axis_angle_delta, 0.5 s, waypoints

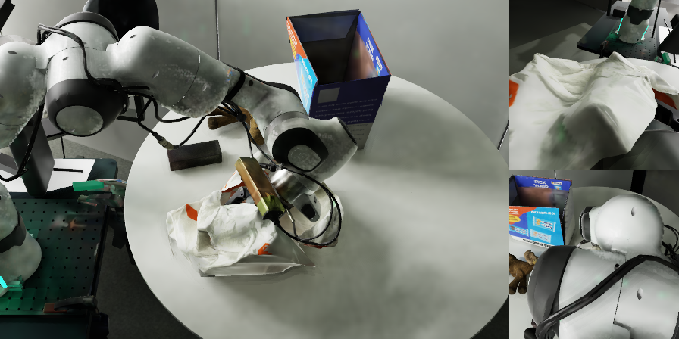R 477 -3 50, -67 -29 -68, -43 90 4, 69. Camera 548 -777 1179, -1 65 -76, 100 3 1

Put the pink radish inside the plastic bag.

position: -0.4 -0.5 -0.2; rotation: -0.01 -0.78 0.62 1.5; gripper: 2.9
